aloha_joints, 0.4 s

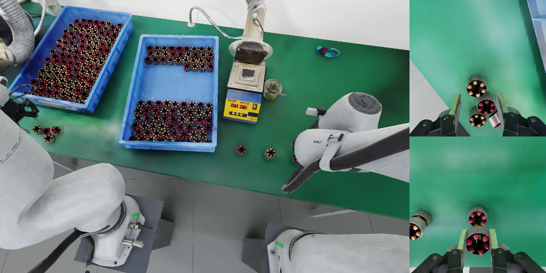R joints 12 -11 -13 -170 -8 158 7, 322 -302 71, -1 -1 -100, 2 -100 1, 34. L joints 35 18 23 -135 -15 150 7, 255 740 53, 0 -2 -100, 91 -41 1, 55. Camera -2 -3 831, 40 8 -91, 19 -98 0
[0.615, 0.306, 0.409, -2.363, -0.269, 2.615, 0.128, 0.61, 0.213, -0.193, -0.227, -2.960, -0.136, 2.764, 0.128, 0.38]

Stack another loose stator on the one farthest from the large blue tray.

[0.641, 0.389, 0.371, -2.349, -0.323, 2.697, 0.166, 0.61, 0.246, -0.057, -0.238, -2.940, -0.058, 2.883, 0.085, 0.00]
